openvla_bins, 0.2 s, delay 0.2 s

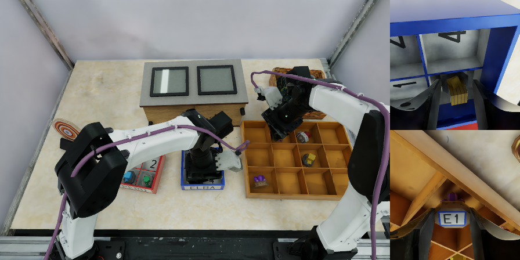R 289 9 762, -14 31 94, 78 -55 30, 42. L 2 150 702, 17 65 74, 2 75 -66, 40. Camera 709, -2 -50 -87

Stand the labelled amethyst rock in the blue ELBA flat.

128 128 123 127 128 128 94 126 120 115 127 126 129 118
